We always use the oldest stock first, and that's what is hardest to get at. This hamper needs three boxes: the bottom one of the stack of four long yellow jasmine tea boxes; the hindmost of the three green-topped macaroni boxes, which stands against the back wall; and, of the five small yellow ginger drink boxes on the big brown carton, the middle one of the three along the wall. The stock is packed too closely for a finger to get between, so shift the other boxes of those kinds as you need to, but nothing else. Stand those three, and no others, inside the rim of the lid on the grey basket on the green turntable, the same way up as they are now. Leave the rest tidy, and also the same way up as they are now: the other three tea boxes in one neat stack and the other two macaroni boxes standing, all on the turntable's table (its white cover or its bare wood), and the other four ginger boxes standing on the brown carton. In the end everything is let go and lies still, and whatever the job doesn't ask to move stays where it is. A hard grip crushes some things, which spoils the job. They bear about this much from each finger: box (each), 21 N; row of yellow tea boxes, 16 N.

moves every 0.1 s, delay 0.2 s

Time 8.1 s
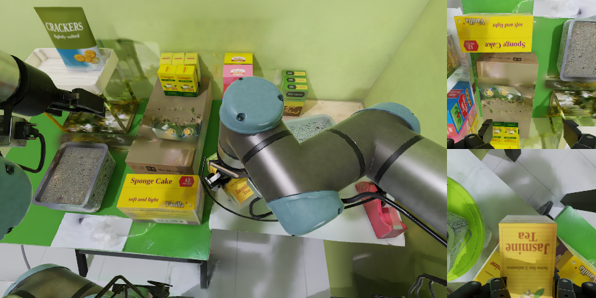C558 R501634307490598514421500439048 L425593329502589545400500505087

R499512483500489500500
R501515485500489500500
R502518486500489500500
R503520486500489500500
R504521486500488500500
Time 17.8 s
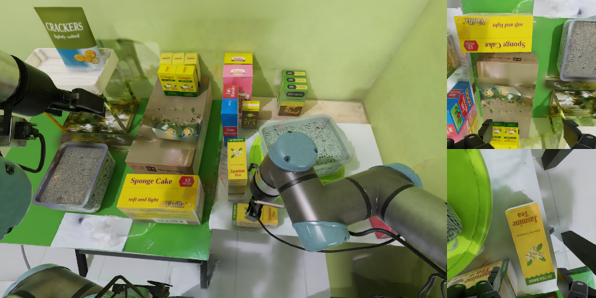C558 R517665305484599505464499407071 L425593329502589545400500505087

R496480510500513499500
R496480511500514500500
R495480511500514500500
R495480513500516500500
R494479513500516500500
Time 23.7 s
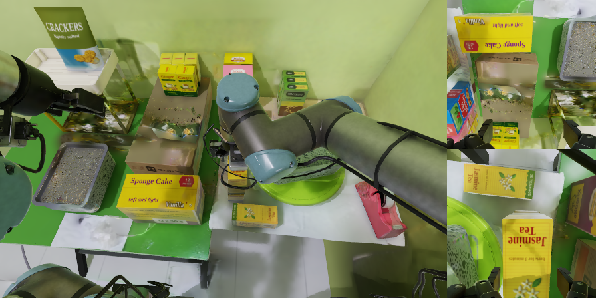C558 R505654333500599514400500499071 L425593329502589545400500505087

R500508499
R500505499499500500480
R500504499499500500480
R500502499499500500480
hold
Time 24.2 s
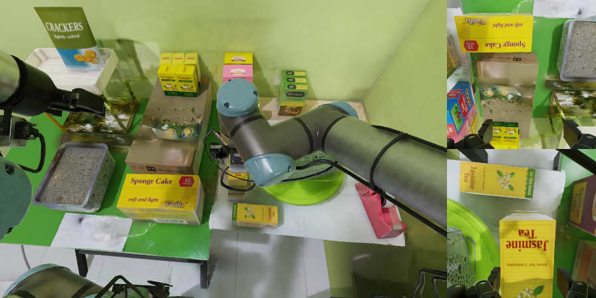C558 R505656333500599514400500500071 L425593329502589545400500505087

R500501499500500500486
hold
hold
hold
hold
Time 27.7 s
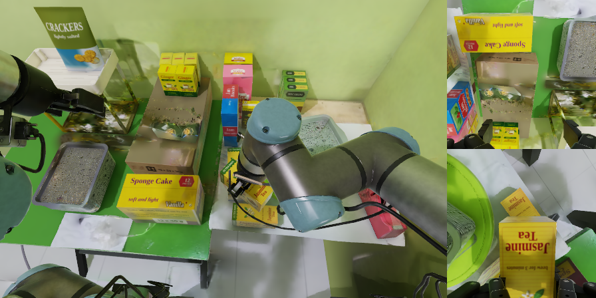C558 R511649310489599509435500424050 L425593329502589545400500505087

R507507478500485500500
R506506481500487500500
R507509482500487500500
R507511483500486500500
R507514483500485500500
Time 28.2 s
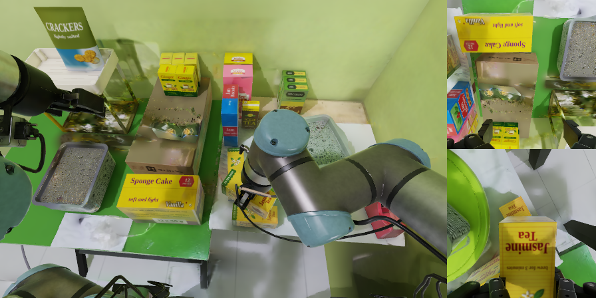C558 R513650304488599508446500416050 L425593329502589545400500505087

R508515484500485500500
R506513487500487500500
R506514490500487500500
R506515493500488500500
R506515496500488500500
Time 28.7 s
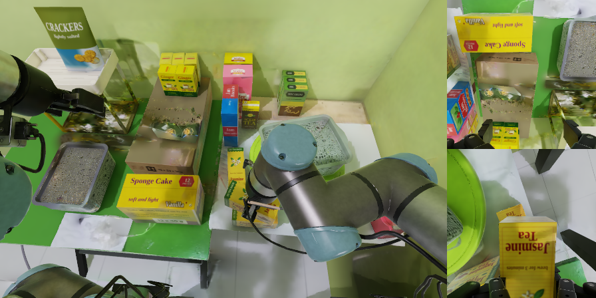C558 R515655299488599506460500408050 L425593329502589545400500505087

R506515497499488500500
R505515498499489500500
R505514498499489500500
R504512499500492501500
R503510500500493501500
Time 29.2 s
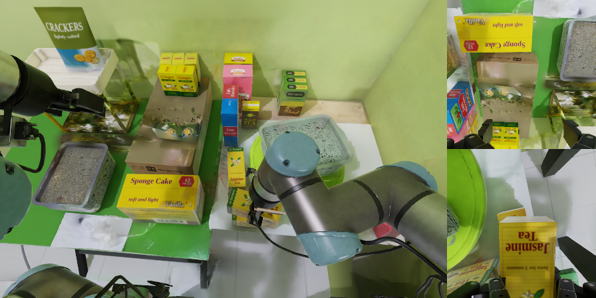C558 R517659298487599504470500404050 L425593329502589545400500505087

R503510501500494501500
R502509502500494500500
R502509503500494500500
R502508503500494500500
R502508503500495500500
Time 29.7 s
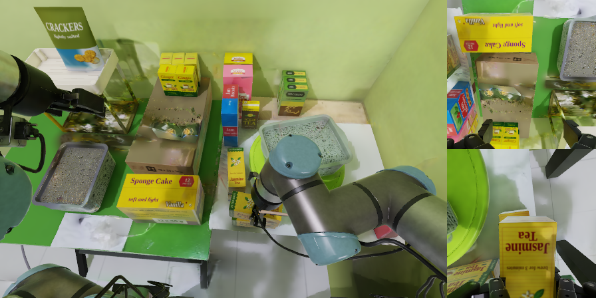C558 R518662298486599503478500402050 L425593329502589545400500505087

R502507503499496500500
R502506502499496500500
R502506502499496500500
R501505502500497500500
R501505502500497500500
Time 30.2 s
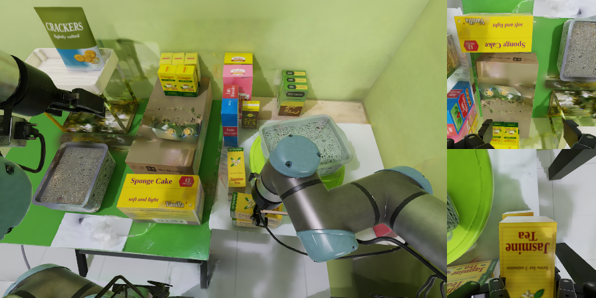C558 R518664299486599502483500401050 L425593329502589545400500505087

R501505502
R501505502500497500500
R501505502
R501504502500497500500
R501504502
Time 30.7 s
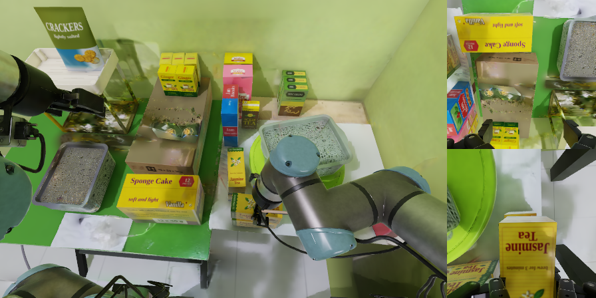C558 R518665299486599502486500401050 L425593329502589545400500505087

R501504501499497500500
R501504501
R501505501499497500500
R501504501
R501503501
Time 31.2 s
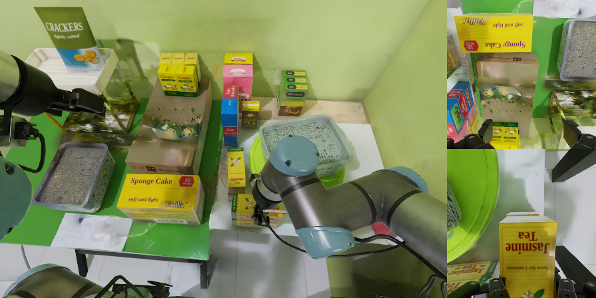C558 R519666300486599502489500401050 L425593329502589545400500505087

R501502501
hold
hold
hold
hold
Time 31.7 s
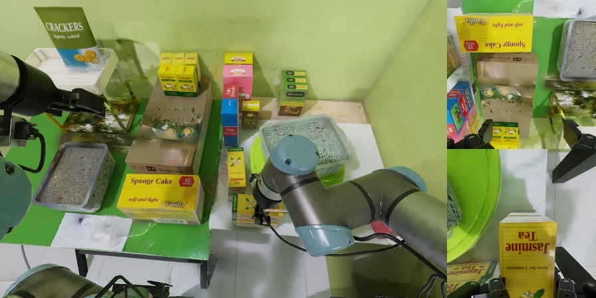C558 R519667300486599501491500400050 L425593329502589545400500505087

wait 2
R500504501
R500509503
R500511503
R500512502
R500510502
R500509501
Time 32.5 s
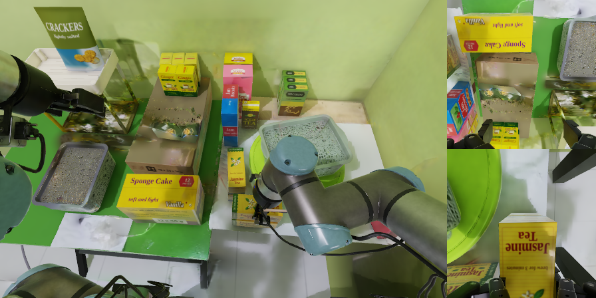C558 R519669300486599501490499400050 L425593329502589545400500505087

R500506500
R500505500
R500503500501500500520
R500503500501500500520
R500502500501500500520
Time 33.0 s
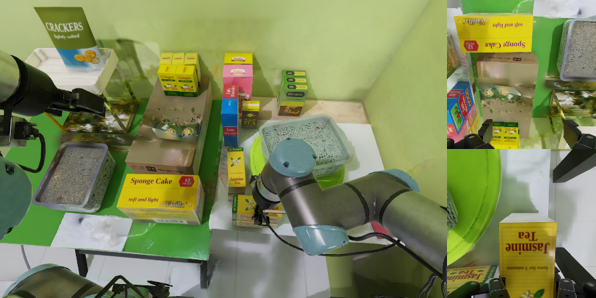C558 R519671301486599501490500400050 L425593329502589545400500505087

R500501500501500500520
R500495500500500500514
R500488500
R500482500
R500477501
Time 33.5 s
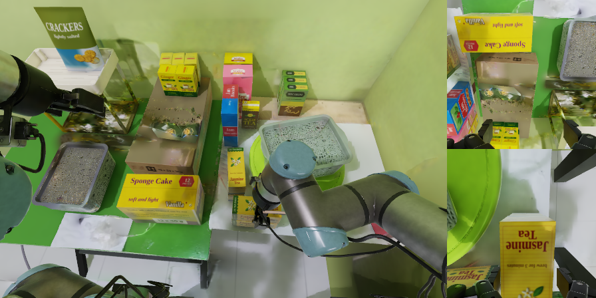C558 R519672301486599501490500400070 L425593329502589545400500505087

R500475501
R500474501
R500478501
R498480505501508500500
R496483510501515500500
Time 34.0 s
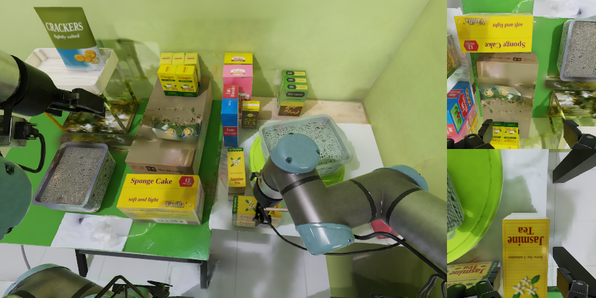C558 R519666300486599501490500400070 L425593329502589545400500505087

R495486511501517500500
R493489515501520500500
R492491518500521501500
R492493519500521501500
R491495521501522501500
